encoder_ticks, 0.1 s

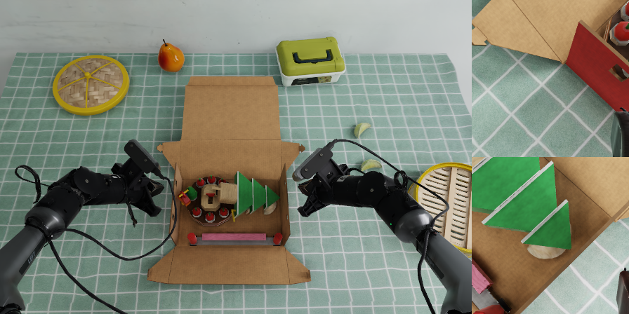R joints 12 84 -48 36 34 -59, 319 -158 109, 38 42 -83, 71 -70 -3, 0. L joints -7 84 -49 -40 38 68, 321 169 107, 36 -44 -82, -74 -68 4, 0. Camera 0 -3 851, 47 0 -88, 0 -100 0
2179,3009,1501,2456,2432,1379,0,1964,3007,1494,1589,2475,2818,0

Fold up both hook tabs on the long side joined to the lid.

2188,3065,1459,2336,2374,1606,0,1949,3059,1452,1703,2404,2596,0
